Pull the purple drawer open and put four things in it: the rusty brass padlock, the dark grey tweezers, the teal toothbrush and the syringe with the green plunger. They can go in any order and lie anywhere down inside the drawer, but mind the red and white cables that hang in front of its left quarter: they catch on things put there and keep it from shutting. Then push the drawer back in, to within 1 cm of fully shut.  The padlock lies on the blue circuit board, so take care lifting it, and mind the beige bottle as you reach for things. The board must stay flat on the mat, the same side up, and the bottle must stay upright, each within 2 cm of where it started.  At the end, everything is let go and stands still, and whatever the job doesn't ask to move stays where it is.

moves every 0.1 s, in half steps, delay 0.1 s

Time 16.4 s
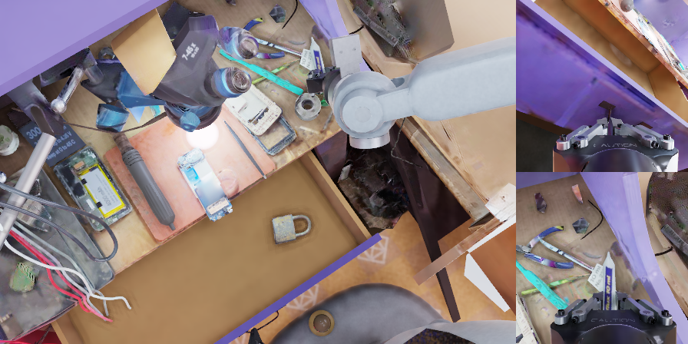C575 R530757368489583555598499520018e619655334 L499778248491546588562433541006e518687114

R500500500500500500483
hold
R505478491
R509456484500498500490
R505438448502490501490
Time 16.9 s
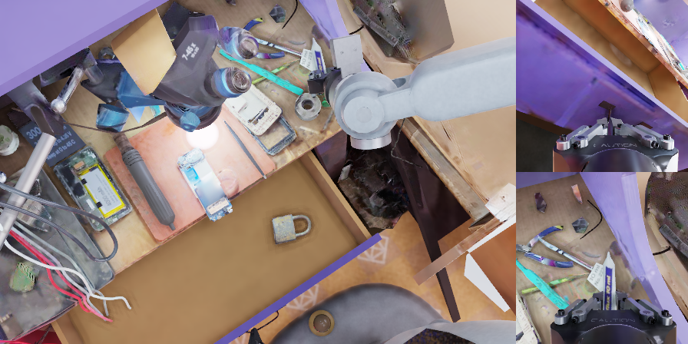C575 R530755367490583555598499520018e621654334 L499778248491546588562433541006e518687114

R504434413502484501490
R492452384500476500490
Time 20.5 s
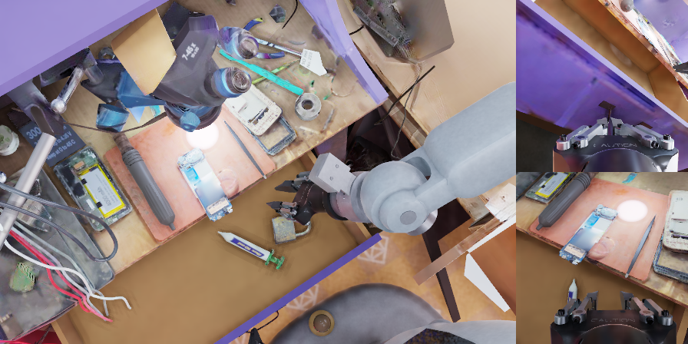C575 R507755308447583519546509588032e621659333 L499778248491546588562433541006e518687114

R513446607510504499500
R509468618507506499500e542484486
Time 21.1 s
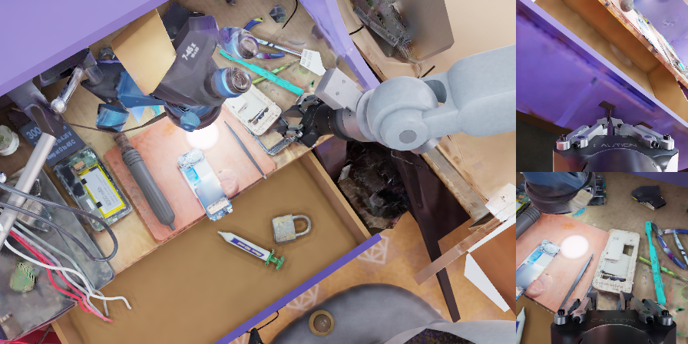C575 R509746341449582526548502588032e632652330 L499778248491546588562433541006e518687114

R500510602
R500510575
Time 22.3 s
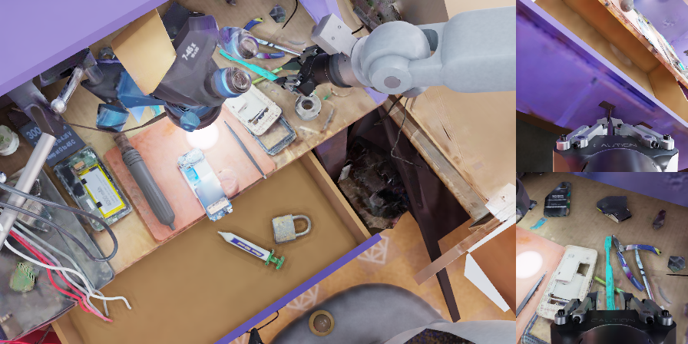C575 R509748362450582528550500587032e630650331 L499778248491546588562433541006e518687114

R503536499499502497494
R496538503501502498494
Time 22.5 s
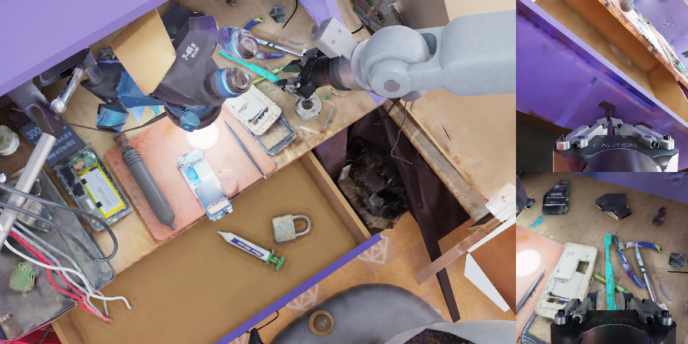C575 R509751362450582529550500586032e629651331 L499778248491546588562433541006e518687114

R495530504500500500495
R498526504
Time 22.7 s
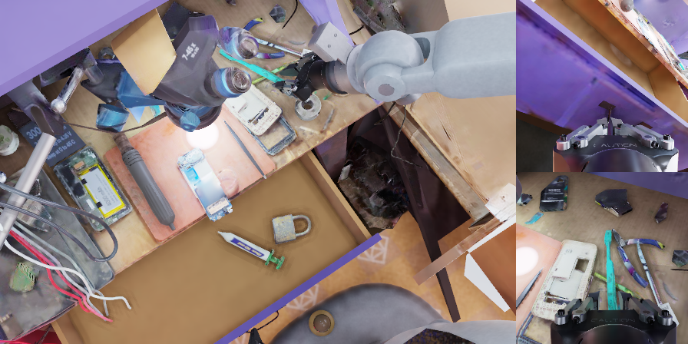C575 R508754362450582529551500586028e627652332 L499778248491546588562433541006e518687114

R499514506501500498474e486494504
R499506502501500498474e488490505
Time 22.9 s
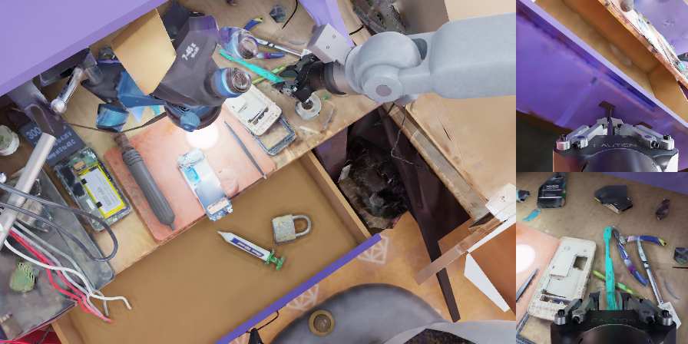C575 R508757362451582529551500586022e626653332 L499778248491546588562433541006e518687114

R501500503500500500484
R501500503502500501488
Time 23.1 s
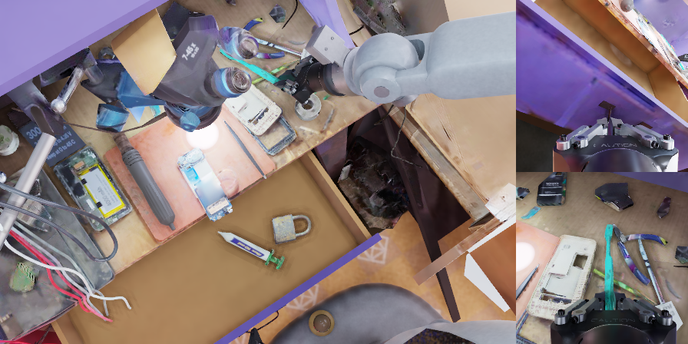C575 R508757362451582529551500586013e625652333 L499778248491546588562433541006e518687114

R501500503502500501488
R502500501500500500488
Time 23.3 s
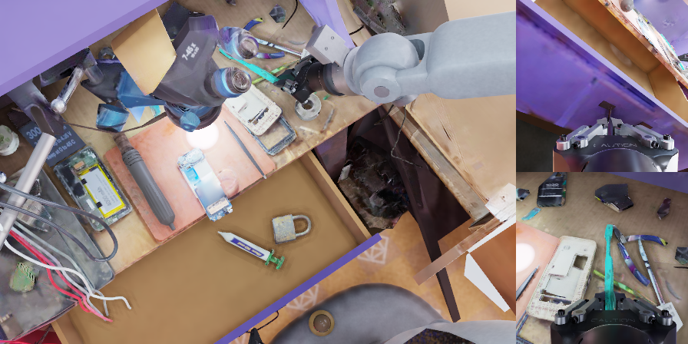C575 R508757362451582529551500586013e625652333 L499778248491546588562433541006e518687114

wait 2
R496478500
R491456500
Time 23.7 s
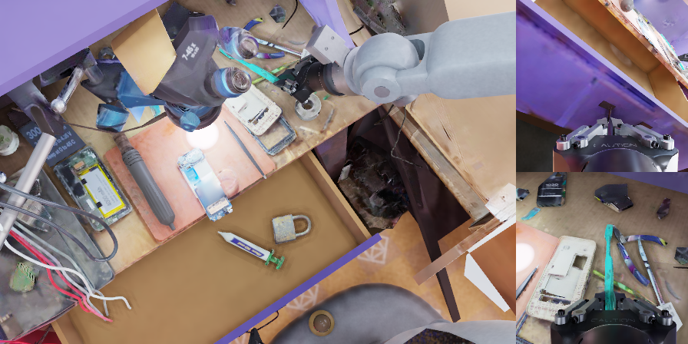C575 R508757362451582529551500586013e625651333 L499778248491546588562433541006e518687114

R478432470501490498490
R472424437499482497490
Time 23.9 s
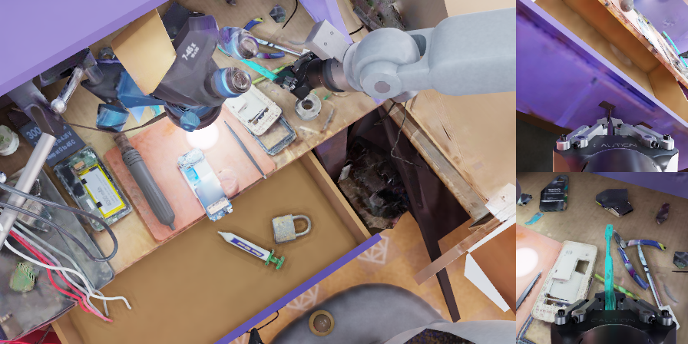C575 R507752361451583528550500587013e626649332 L499778248491546588562433541006e518687114

R473440402498476499490
R484462387498474499490
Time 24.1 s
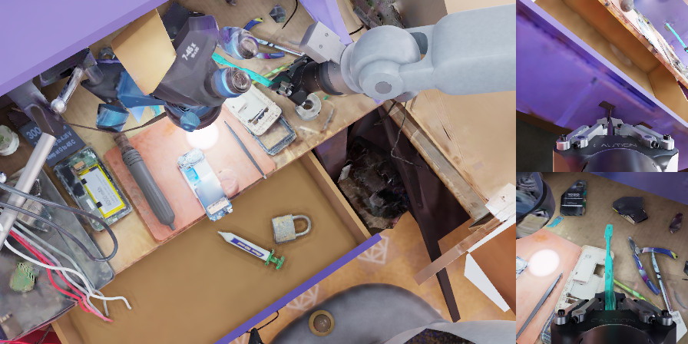C575 R504745354450583524543500590013e626647332 L499778248491546588562433541006e518687114

R495484375497474496490e497476501
R498488376499474497490e493476501
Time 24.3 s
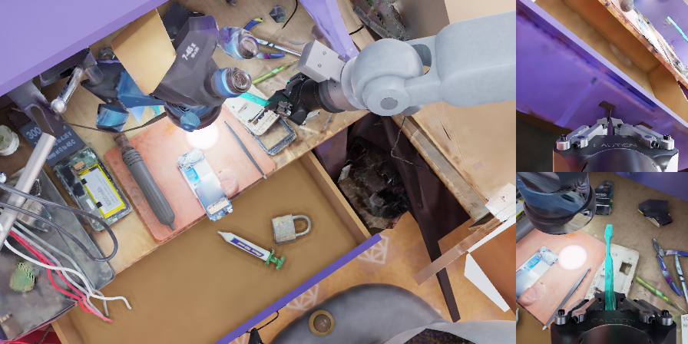C575 R503742342449584519535500594013e626645332 L499778248491546588562433541006e518687114

R499496372498476499490
R499504372499478502490
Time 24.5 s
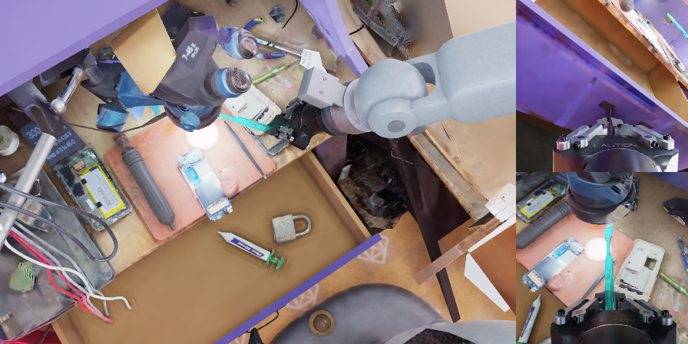C575 R503742330449585514527500596013e625643332 L499778248491546588562433541006e518687114

R499514370499478502490
R500522368498480499490e460504510
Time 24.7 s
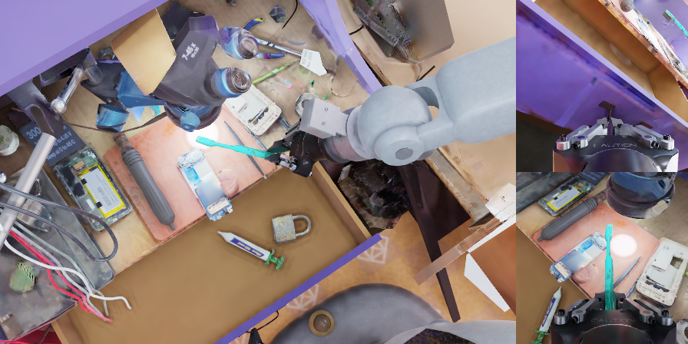C575 R503742317447584510520500598013e624643333 L499778248491546588562433541006e518687114

R496532373497482501490e442514514
R494540376497484501490
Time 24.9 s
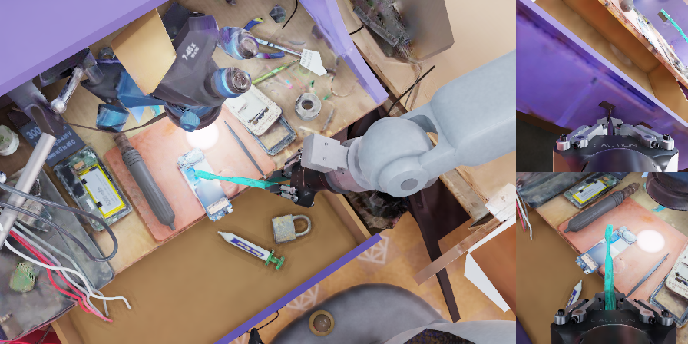C575 R502744305446584507514501599013e619644334 L499778248491546588562433541006e518687114

R487558389498488499490
R476570396498490499490
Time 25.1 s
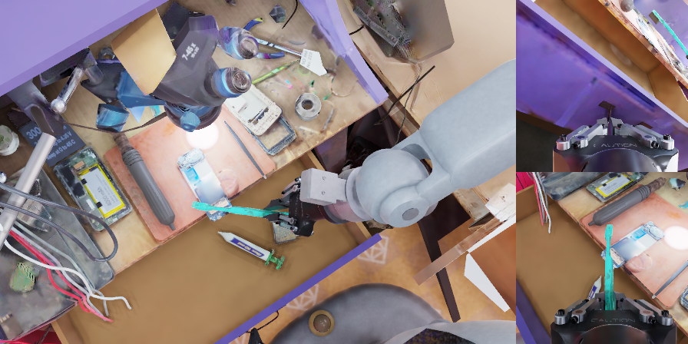C575 R501749293446584504509501600013e612648335 L499778248491546588562433541006e518687114

R466588420
R459598441e420598489
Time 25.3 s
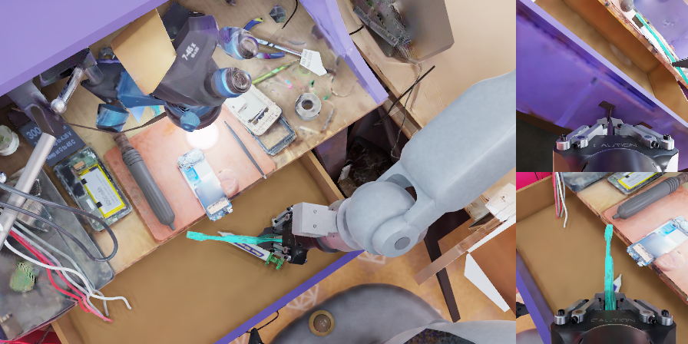C575 R498756283446584502506502600013e602655336 L499778248491546588562433541006e518687114

R459596467e440594481
R460588478
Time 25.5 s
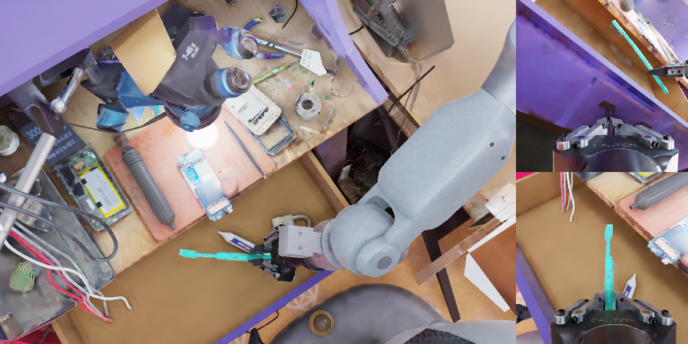C575 R494766278446584501505502600013e594664335 L499778248491546588562433541006e518687114

R463572493
R470560497
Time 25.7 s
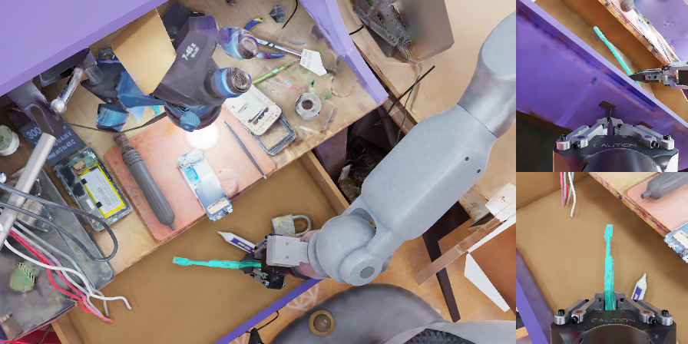C575 R490774276446584501505502600013e589671333 L499778248491546588562433541006e518687114

R479542500501502498490
R487530500e492528489
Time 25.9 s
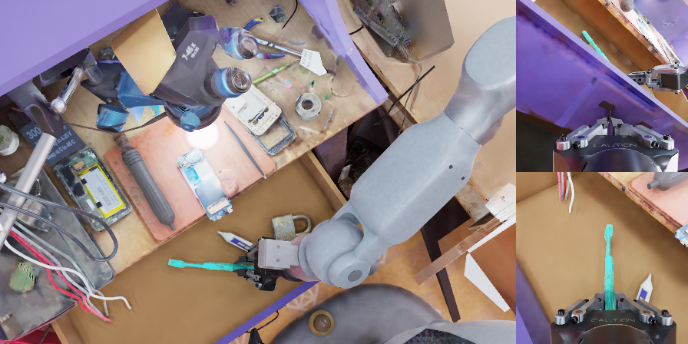C575 R488780276446584502506502600013e586674331 L499778248491546588562433541006e518687114

R493516501500502500517e501520494
R497508501498500499517
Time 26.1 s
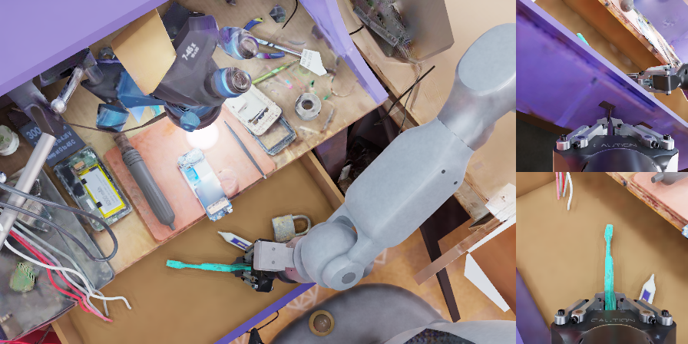C575 R487782276447585502506502600014e585676331 L499778248491546588562433541006e518687114

R497500501500500500514
R496498503
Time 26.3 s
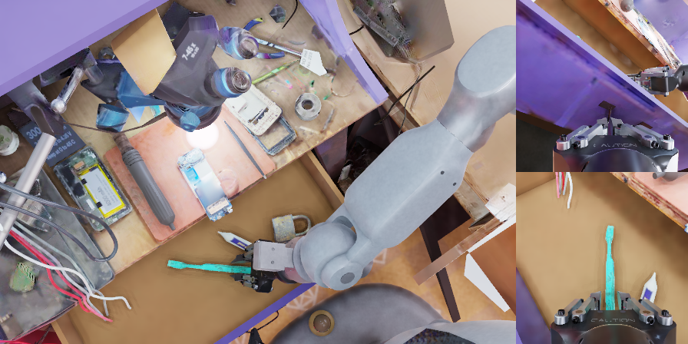C575 R487783275447585502506502600026e586677330 L499778248491546588562433541006e518687114

hold
hold
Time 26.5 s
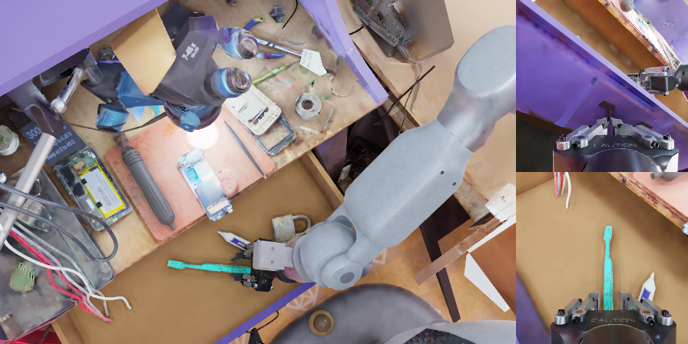C575 R487783276447585502506502600028e586677330 L499778248491546588562433541006e518687114

hold
hold
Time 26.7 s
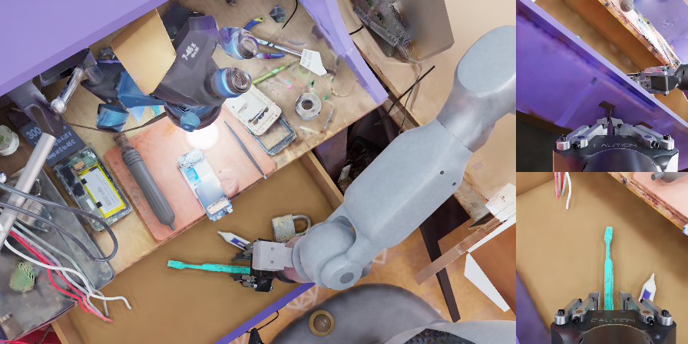C575 R486783276447585502506502600028e586677330 L499778248491546588562433541006e518687114

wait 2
R507478517500510500500
R512454532500520500500
R521432545501532503500
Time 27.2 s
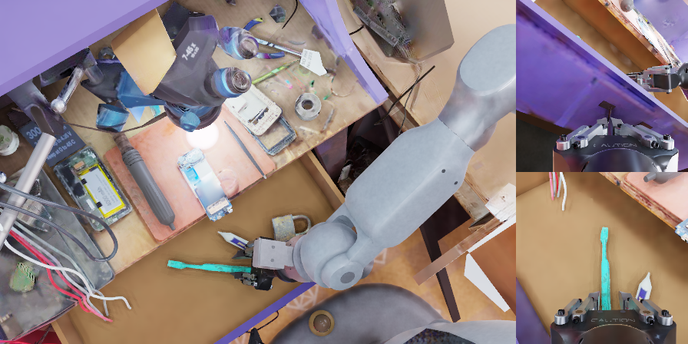C575 R488780278447585505511501599028e587676331 L499778248491546588562433541006e518687114

R529422552501540503500
R531418556501540503500e554500504
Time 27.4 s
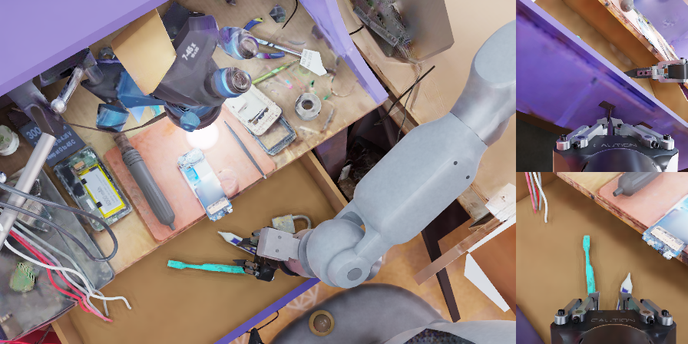C575 R490773284448585513525501597028e591675332 L499778248491546588562433541006e518687114

R526416562501540503500e548500503
R524422565499542502500
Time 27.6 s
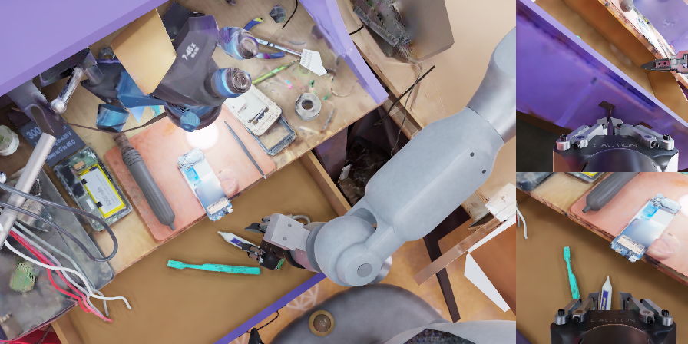C575 R494765291451584521539500592028e596675332 L499778248491546588562433541006e518687114

R519420574501542503500
R510428592504542502500
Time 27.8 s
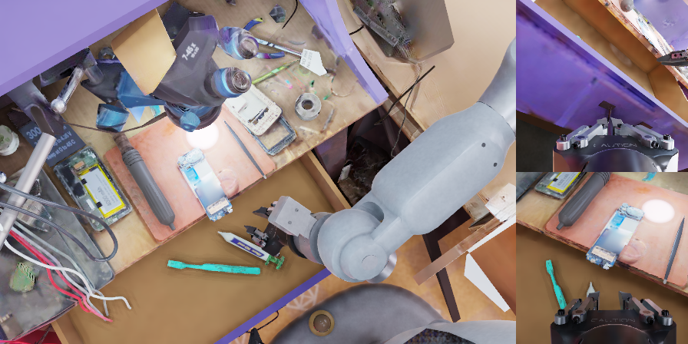C575 R496758298455584528553500585028e599674333 L499778248491546588562433541006e518687114

R502438601502540501500
R493462601502538501500
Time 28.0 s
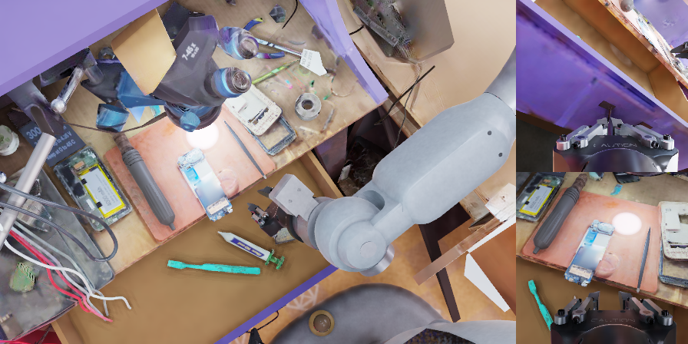C575 R498751307459584535565500576028e600671333 L499778248491546588562433541006e518687114

R489482596504536502500
R490502569502526501500
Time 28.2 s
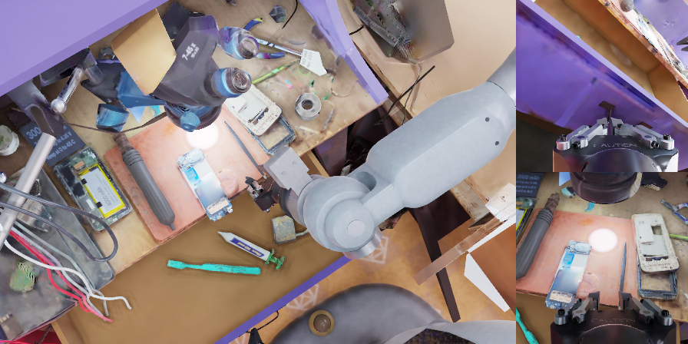C575 R497748317464584541575499566028e600670334 L499778248491546588562433541006e518687114

R490510552500520500500e482484504
R496508528500512500500e486484504
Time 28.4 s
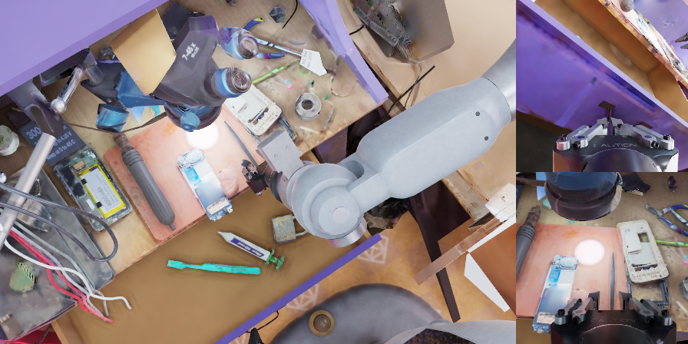C575 R496747322467584544579499561028e599670334 L499778248491546588562433541006e518687114

R497500514
hold
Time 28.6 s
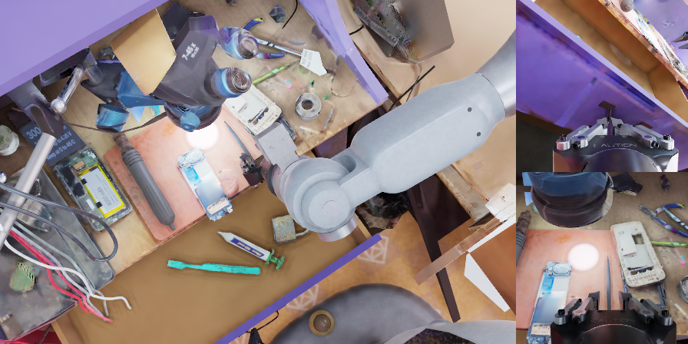C575 R496748326469584545582499557028e598668334 L499778248491546588562433541006e518687114

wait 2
R496512503500500500495
R494524506500500500495
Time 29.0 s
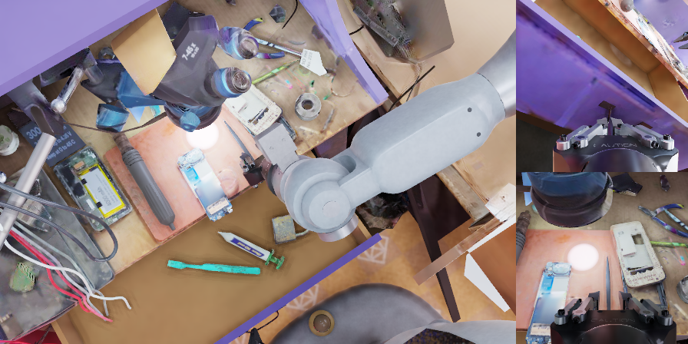C575 R496749326469584545582499557028e597668334 L499778248491546588562433541006e518687114

R495536509500500500492
R495542509500500500494e491500500
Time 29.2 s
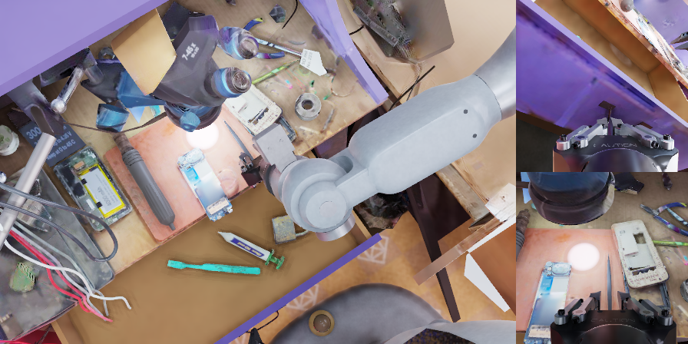C575 R495751327469583545582500557024e597669334 L499778248491546588562433541006e518687114

R498538508e488496501
R497528510
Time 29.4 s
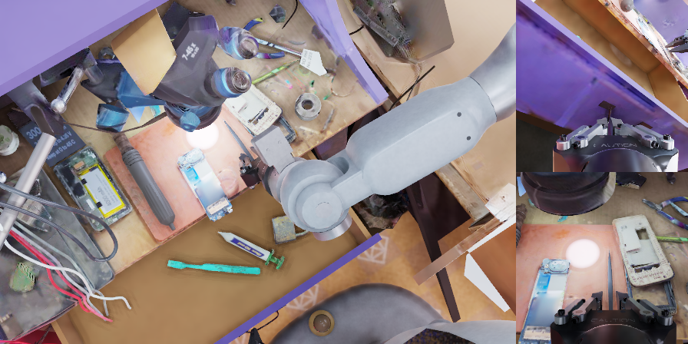C575 R494756327469584545582500557020e596670334 L499778248491546588562433541006e518687114

R498514508500500500481
R499508502500500500481
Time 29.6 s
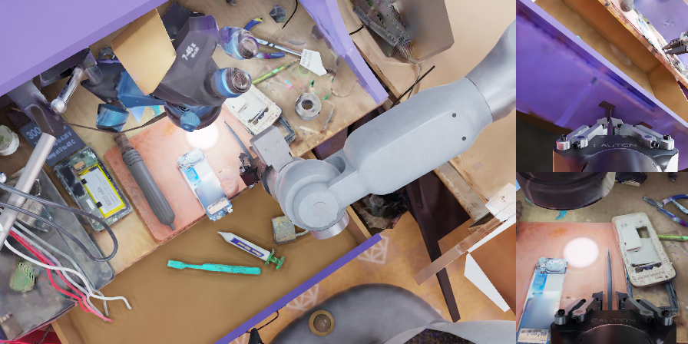C575 R494758328469584545582500557019e595669334 L499778248491546588562433541006e518687114

R503506499498500499490
R504504500499500497495e495490502
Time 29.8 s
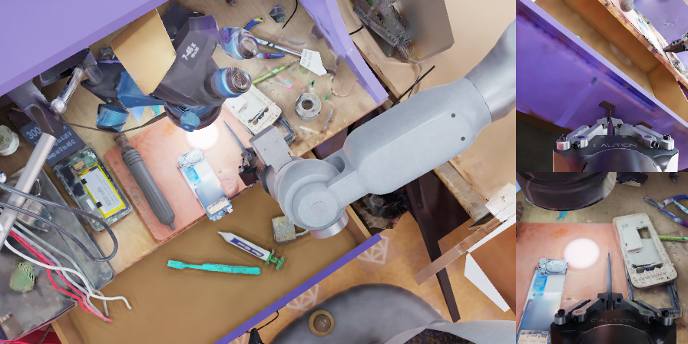C575 R494758328468583545582500557006e595669334 L499778248491546588562433541006e518687114

R504504500501500498495e495490502
R504504500500500500495
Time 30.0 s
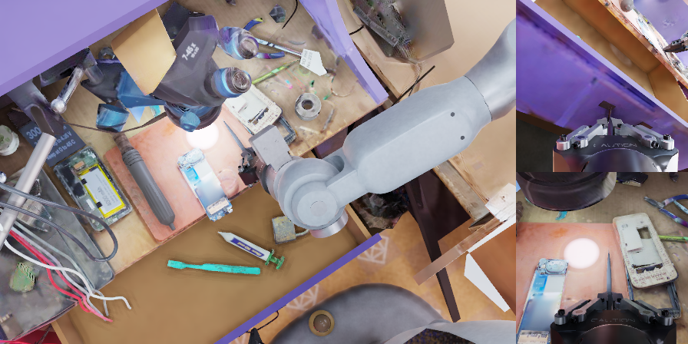C575 R494758328469583545582500557006e595669334 L499778248491546588562433541006e518687114

R503504499
R503504499
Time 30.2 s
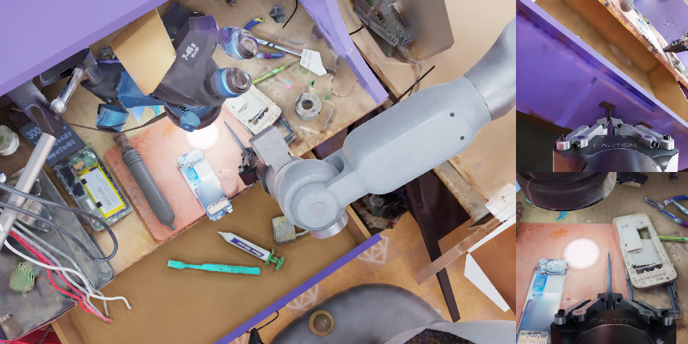C575 R494758328468583546582500557006e595669334 L499778248491546588562433541006e518687114

R503504499
R503504499
R508484489498498499495
R513464480500496500495
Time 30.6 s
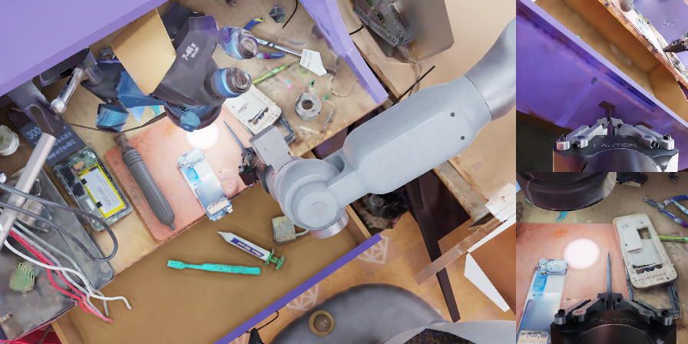C575 R494758328469584545582500557006e595668334 L499778248491546588562433541006e518687114

R512440457501480503495
R511430438500464504495
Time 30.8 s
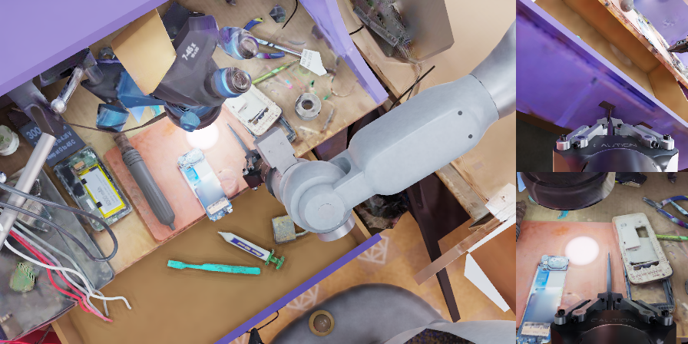C575 R496754325467584544580500560006e597666335 L499778248491546588562433541006e518687114

R503444431499458506495
R499462431499456506495
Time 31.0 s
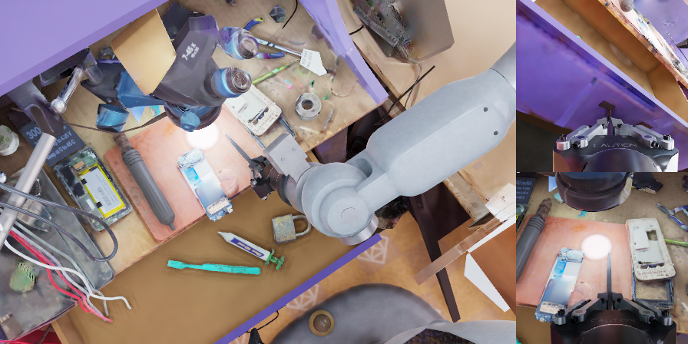C575 R496749320462583540574501568006e600663335 L499778248491546588562433541006e518687114

R494484431499456506495
R488496430499456506495
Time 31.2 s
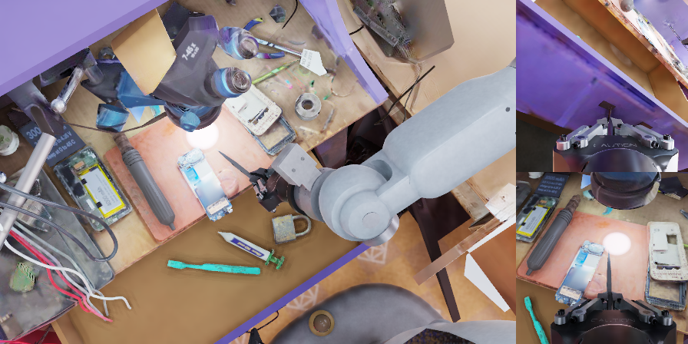C575 R495745311452582531559503581006e605660335 L499778248491546588562433541006e518687114

R486514424497456501495
R483524423497456501495
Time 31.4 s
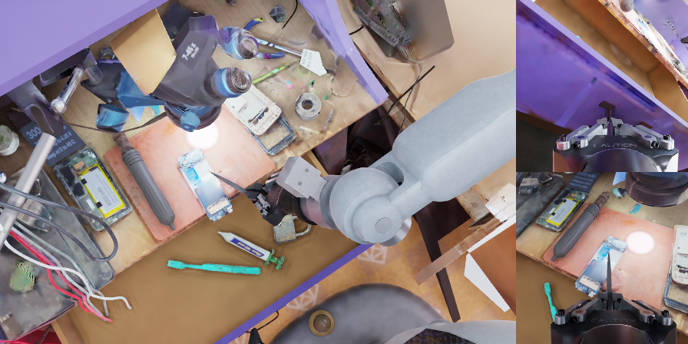C575 R494745306448582525548504588006e607659335 L499778248491546588562433541006e518687114

R479538421497456501495e486524497
R479552421498458499495e475532496
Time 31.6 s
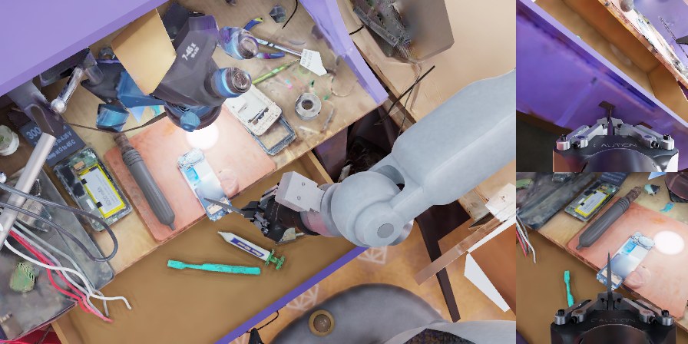C575 R492748295443581512529506596006e606660335 L499778248491546588562433541006e518687114

R476566421496458500495
R475572425496458498495
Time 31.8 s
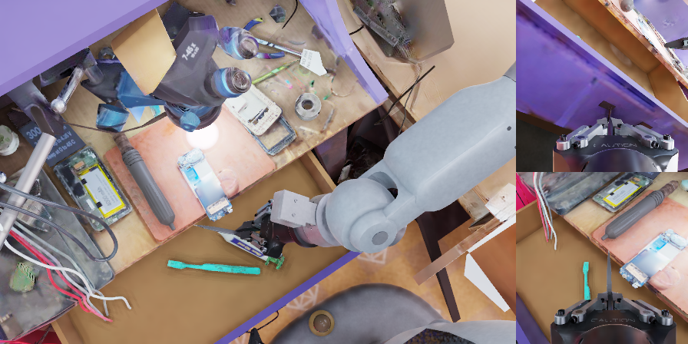C575 R490752288442581505517506598006e604663335 L499778248491546588562433541006e518687114

R476580439499458497495
R474580443498458499495
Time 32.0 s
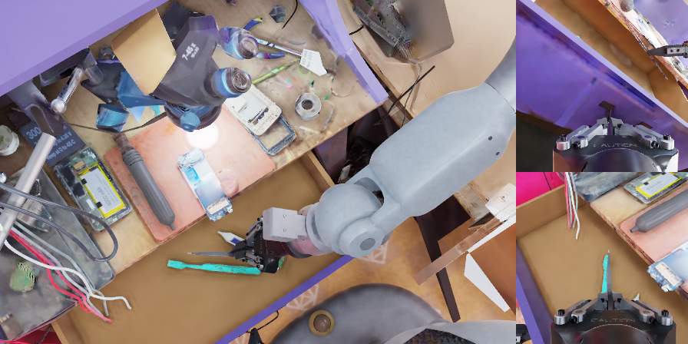C575 R486761278442581491497508600006e598666335 L499778248491546588562433541006e518687114

R478580461498462499495
R478574470498466499495
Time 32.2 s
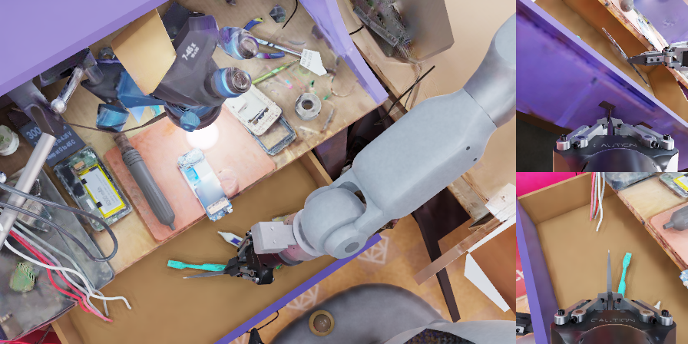C575 R484769271445581481481509598006e592668334 L499778248491546588562433541006e518687114

R478564481498476499495
R482556483500480500495
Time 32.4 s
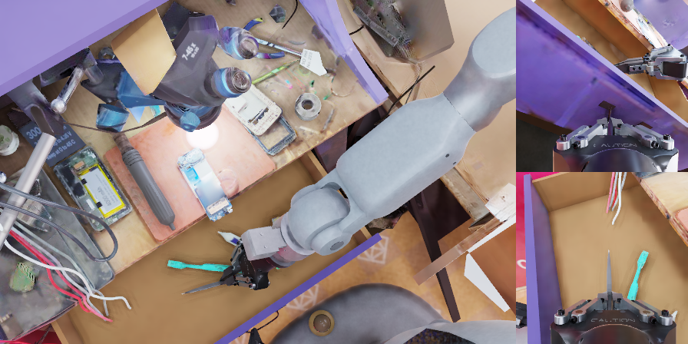C575 R482776267447581474470510595006e586670333 L499778248491546588562433541006e518687114

R488540489500488500495
R492528493
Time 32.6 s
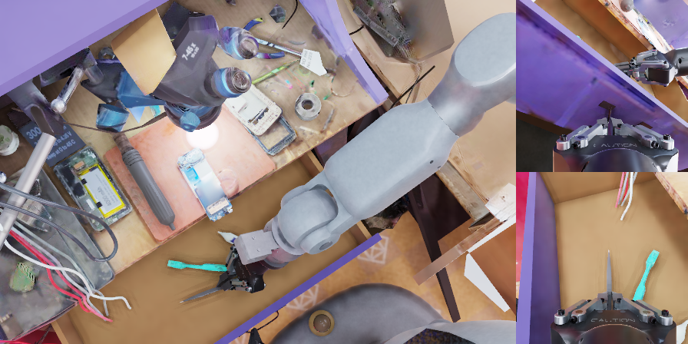C575 R480781265449581471464511593006e582671332 L499778248491546588562433541006e518687114

R494512499500498500517
R496504498500498500517
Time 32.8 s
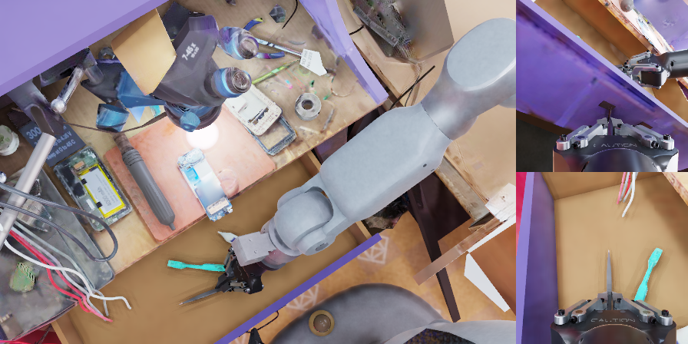C575 R480784265450581470463511592007e581673331 L499778248491546588562433541006e518687114

R496498503502500501514
R496498503
